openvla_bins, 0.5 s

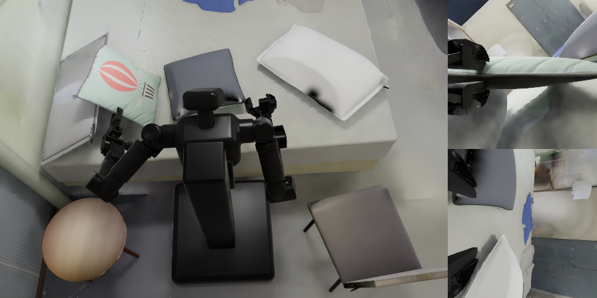R 175 -282 2087, -15 -74 66, 98 -19 0, 82. L -558 -195 2104, -2 -83 56, -60 46 65, 20. Camera 1953, -6 -45 -89

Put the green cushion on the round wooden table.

128 128 128 128 128 128 255 110 108 72 67 155 151 0
